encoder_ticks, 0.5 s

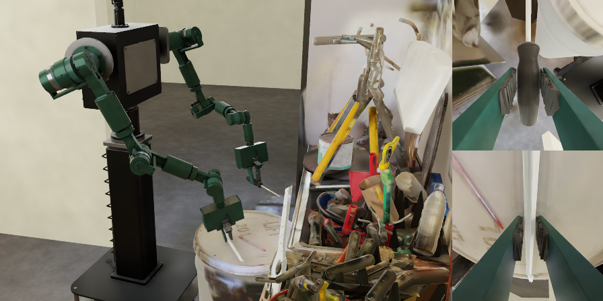R joints -66 98 80 -39 13 53 71, 406 -70 -177, 8 27 -96, -76 -60 -23, 16. L joints 73 75 -59 -82 -19 76 -8, 392 343 -109, 21 -12 -97, -58 -82 -3, 29. Camera 984 -1681 803, -32 88 -34, 94 34 0
1303,3159,2960,1603,2193,2654,2854,16,2873,2901,1382,1120,1833,2909,1960,29

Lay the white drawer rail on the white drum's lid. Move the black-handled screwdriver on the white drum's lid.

1309,3161,2966,1627,2194,2635,2845,0,2873,2901,1382,1120,1833,2908,1960,15
